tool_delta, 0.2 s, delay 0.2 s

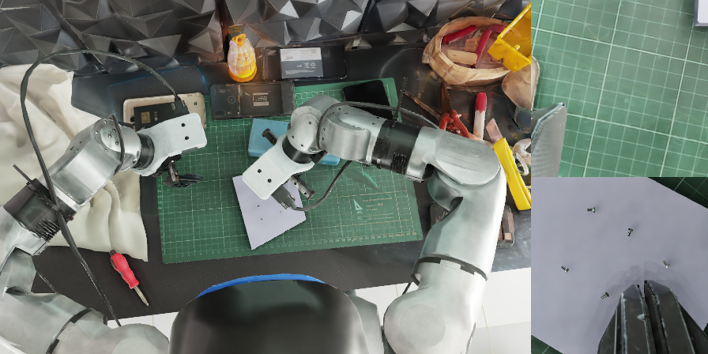R 8 651 128, -36 86 -36, -70 1 72, 0. L -120 630 173, 49 86 14, 30 -2 -95, 65. Camera 685, 0 98 22, 100 0 0

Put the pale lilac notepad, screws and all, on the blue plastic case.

R494485491501502499500 L500500500500500500501
